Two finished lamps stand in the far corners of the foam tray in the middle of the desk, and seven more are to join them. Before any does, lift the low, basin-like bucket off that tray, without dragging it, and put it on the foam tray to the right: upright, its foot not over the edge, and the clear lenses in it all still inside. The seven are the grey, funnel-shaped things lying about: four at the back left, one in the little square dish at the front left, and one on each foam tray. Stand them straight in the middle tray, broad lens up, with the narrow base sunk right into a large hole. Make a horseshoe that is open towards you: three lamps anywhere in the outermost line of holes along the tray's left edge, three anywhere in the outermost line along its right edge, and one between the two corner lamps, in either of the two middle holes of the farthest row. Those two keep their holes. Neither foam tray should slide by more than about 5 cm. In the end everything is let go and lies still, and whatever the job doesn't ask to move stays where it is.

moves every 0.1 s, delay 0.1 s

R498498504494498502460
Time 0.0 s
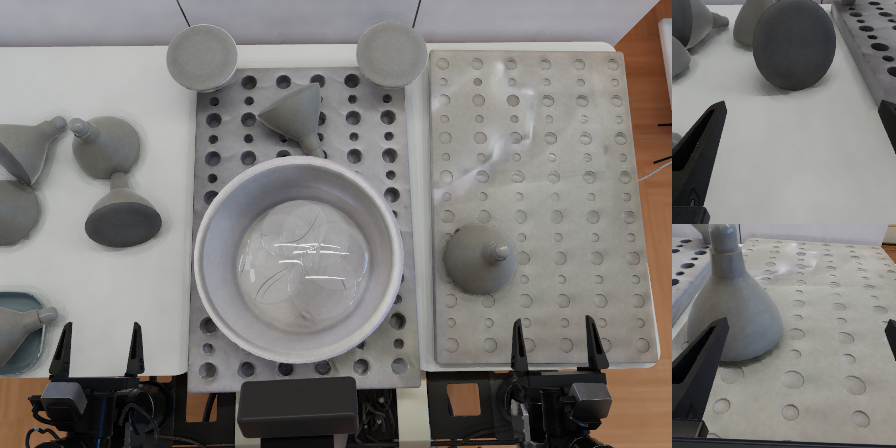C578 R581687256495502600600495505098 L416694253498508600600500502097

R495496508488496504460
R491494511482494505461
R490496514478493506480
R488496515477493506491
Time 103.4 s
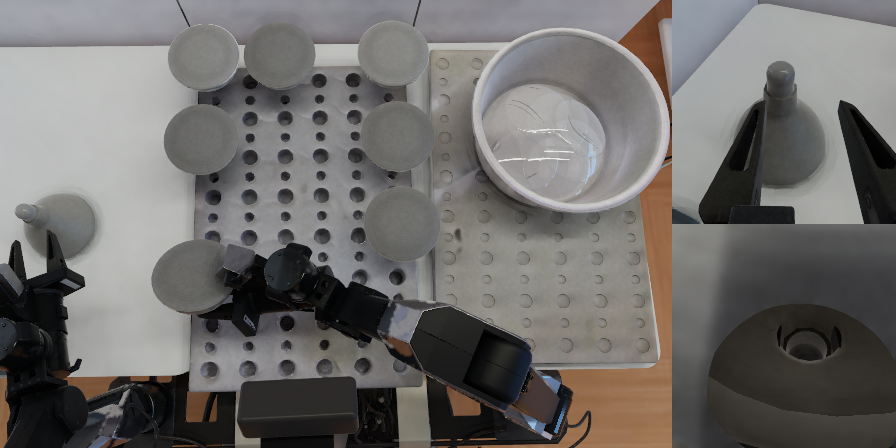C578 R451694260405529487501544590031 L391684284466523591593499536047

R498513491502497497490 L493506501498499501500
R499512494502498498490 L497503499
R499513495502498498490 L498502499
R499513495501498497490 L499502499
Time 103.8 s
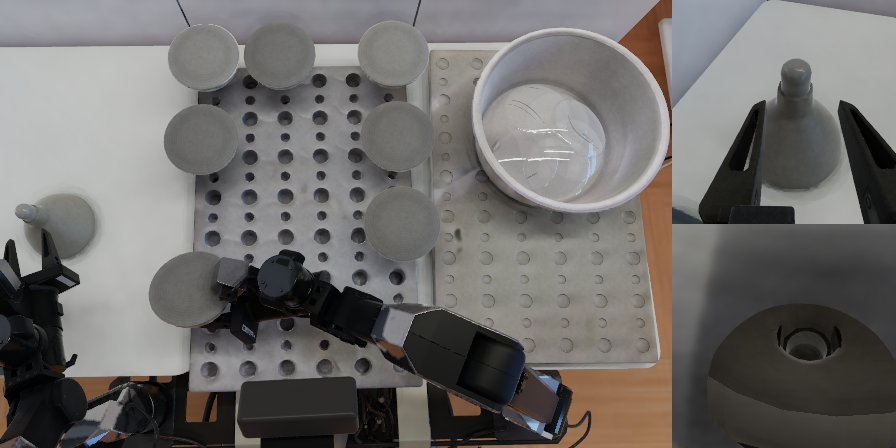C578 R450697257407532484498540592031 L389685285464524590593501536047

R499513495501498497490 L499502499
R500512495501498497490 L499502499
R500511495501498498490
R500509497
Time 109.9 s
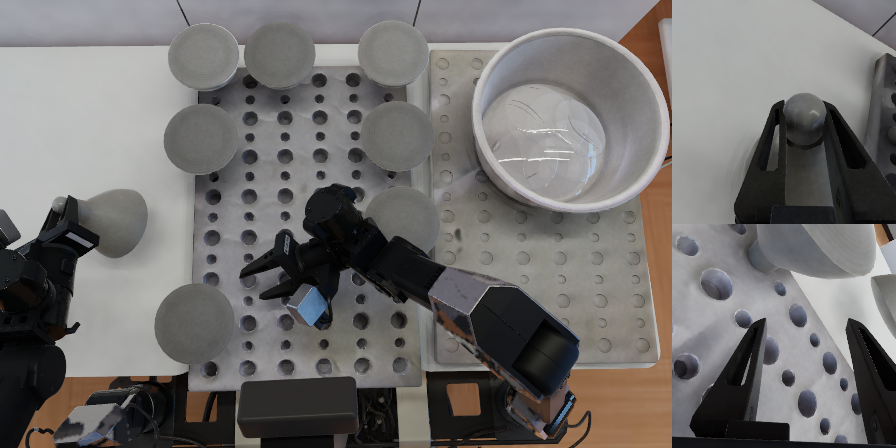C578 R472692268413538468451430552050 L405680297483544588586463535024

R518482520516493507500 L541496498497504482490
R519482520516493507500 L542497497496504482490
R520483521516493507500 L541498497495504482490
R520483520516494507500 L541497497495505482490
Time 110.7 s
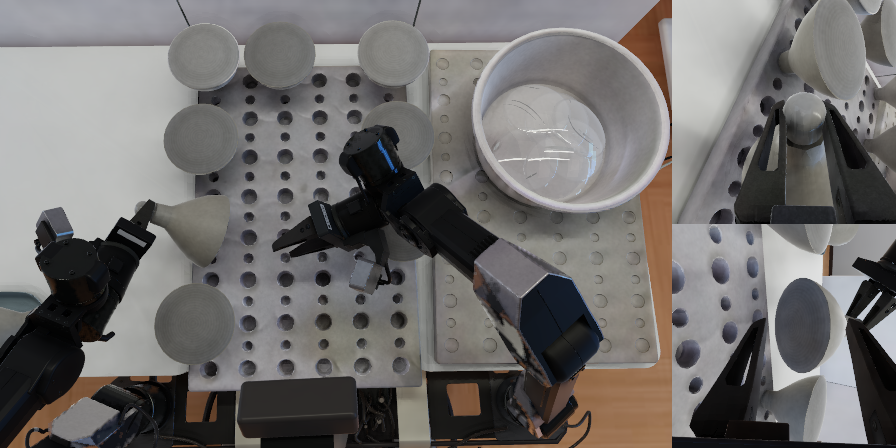C578 R484679280413535464463407500050 L436680295516554583559427536024

R509492515514495507500 L538498487492508484490
R502496513513495506500 L535498484491510485490
R499499507507497503500 L530497482491512486490
R499502504 L525496480491514487490
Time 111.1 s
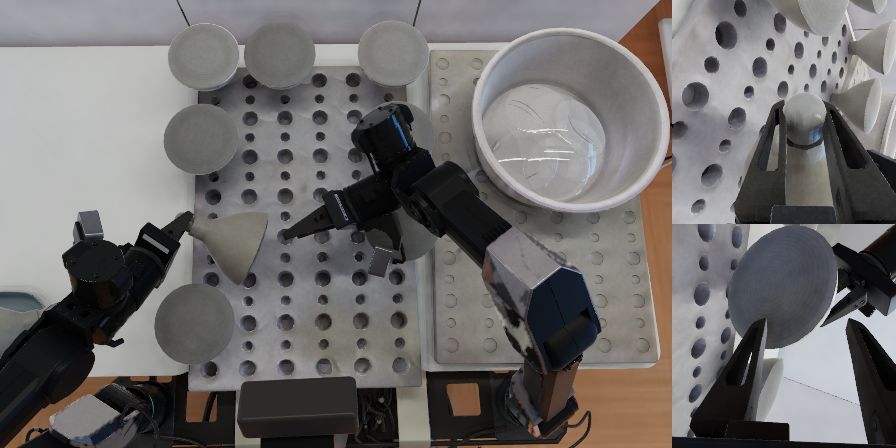C578 R487675284413533464474406478050 L450680290538556573545419539024

R500502502 L523497482491515489490
L522497486492515490490
L523500495493513492490
L522503500493511494490
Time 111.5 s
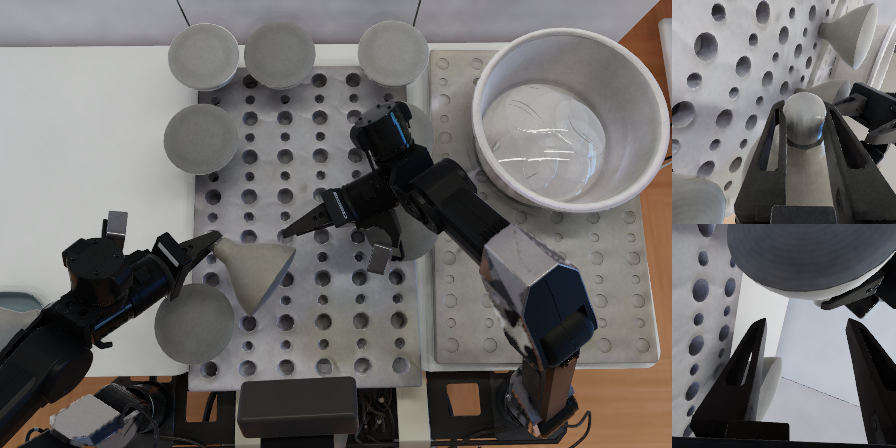C578 R487675285413533463474406477050 L461679283562555556540417538024

L520504503495509495490
L512501503497505497490
L510500503498504498490
L510500503498504497490
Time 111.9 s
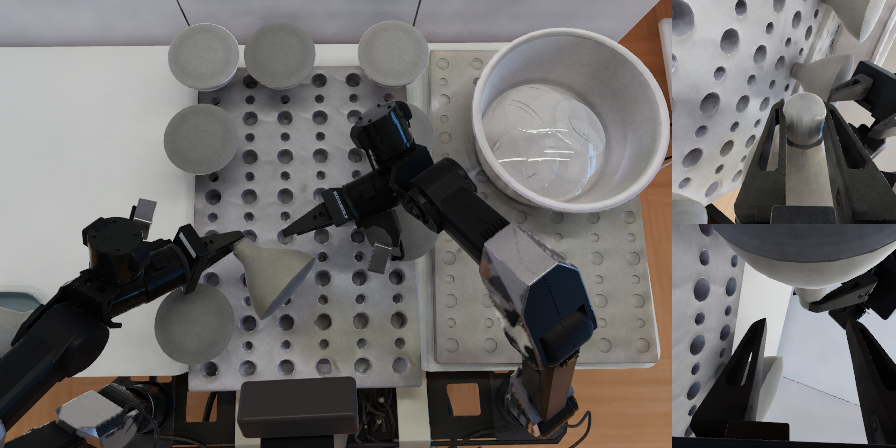C578 R487675285413533464474406478050 L468680284571555545539417539024

L510501503498504497490
L508502502498503498490
L508500502499503498490
L508499502499503498490
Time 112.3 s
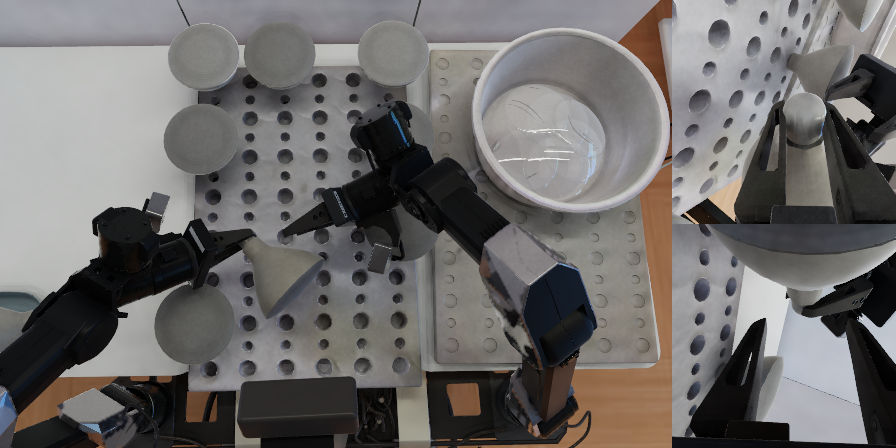C578 R487675285413533464474406478050 L471681285575553540539416539024

L508499502498504498490
L506500502499503498490
L503500502
hold
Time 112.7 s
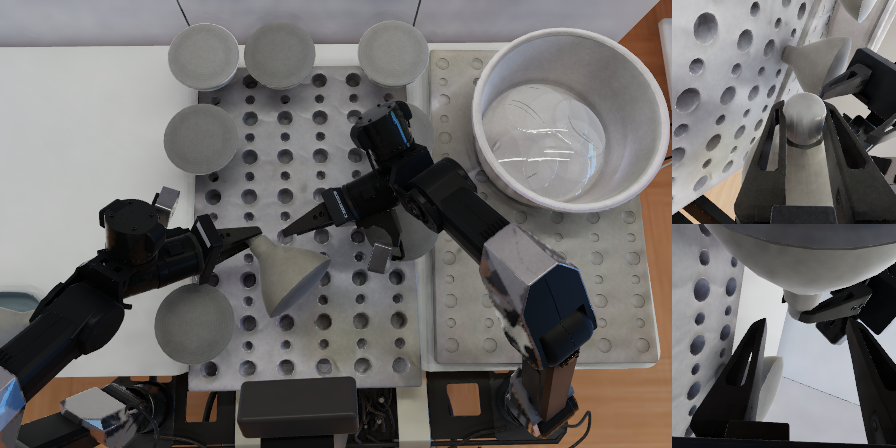C578 R487675285413533464474406478050 L474681285578552536538416539024

hold
hold
R490505495499499500500
R482508492
R478511489499498500500
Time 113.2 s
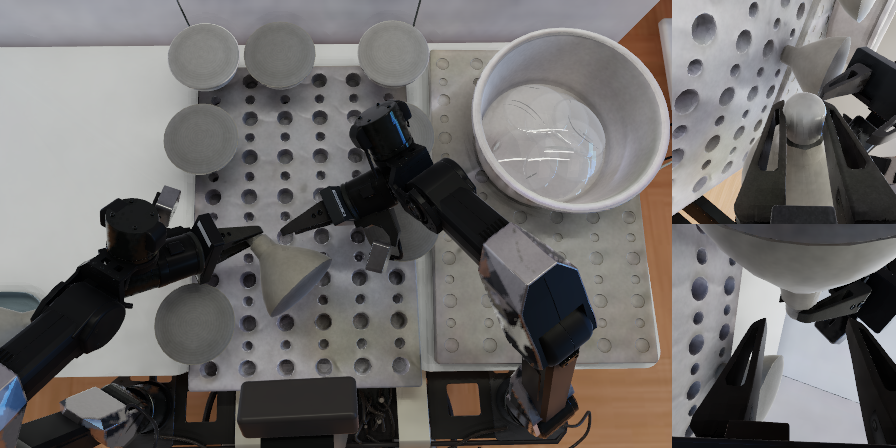C578 R485675285412532464474406479050 L474681285578551536538416539023

R481511488499497499500
R488508491
R490506493
R490505495
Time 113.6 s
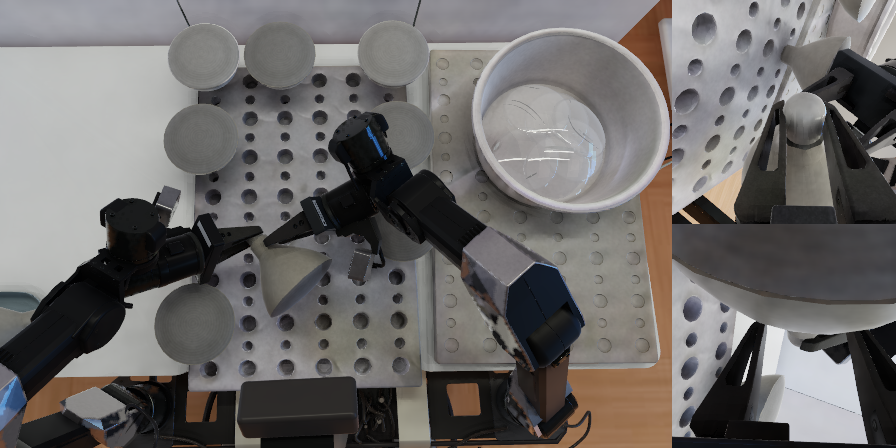C578 R480678282413532462474406480050 L474681285578551536538416539023

R490505494
R491505494
R491505494
R493504496
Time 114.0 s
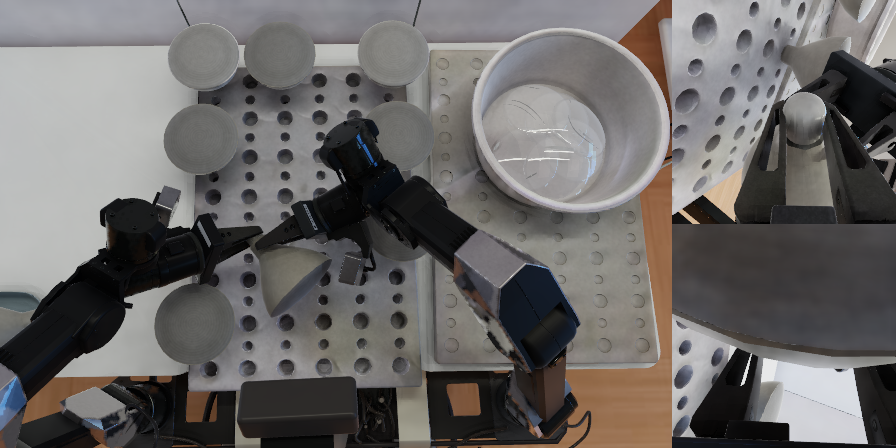C578 R477679281413532462474406480050 L474681285578551536538416539023

R494504496
R493504496
R495504496500500500460
R497503497500500500460
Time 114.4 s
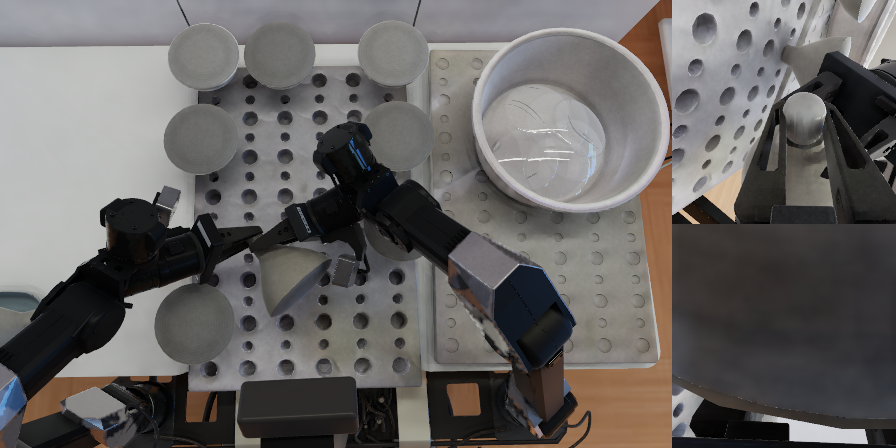C578 R475680280413532462474405480043 L474681285578551536538416539023

R499502498500500499463
R499501498500499500468
R499501498500499500468
R499501498500500500468
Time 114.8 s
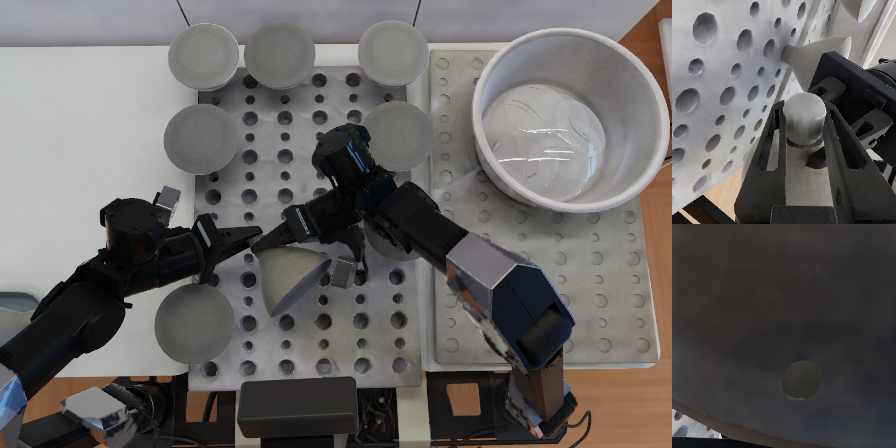C578 R475680280413532462474405480033 L474681285578551536538416539024

R499501498
R499501498
R499500498
hold
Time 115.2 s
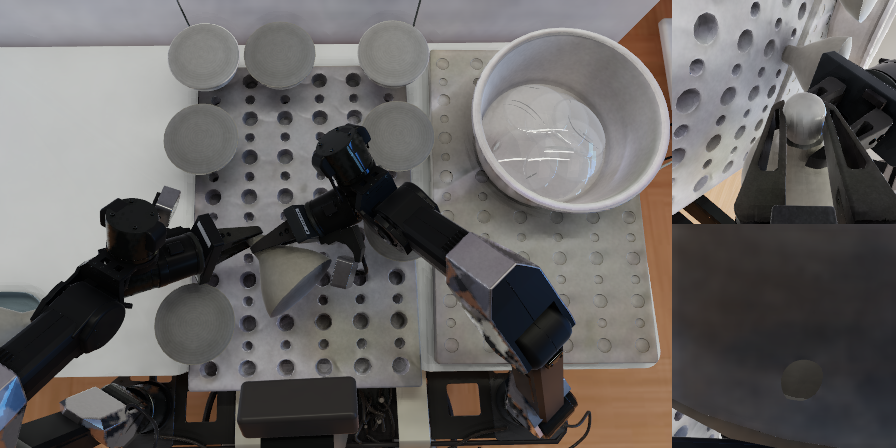C578 R475680280413532462474405480033 L474681285578552536538416539024

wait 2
L500499500500500500534
L500499500500500500534
L500499500500500500528
R501499503 L500501499499500501508
